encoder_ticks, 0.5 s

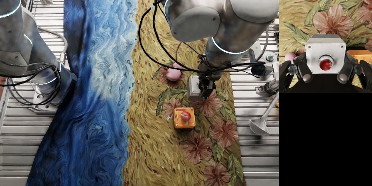R joints 1 -26 6 111 -3 48 8, 588 -34 107, 1 0 -100, 0 -100 0, 75. Camera 366 -352 842, -2 37 -93, 100 1 -2
2065,1748,2117,3313,2010,2594,2142,75

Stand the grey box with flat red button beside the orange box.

2067,1760,2117,3372,2008,2636,2148,35
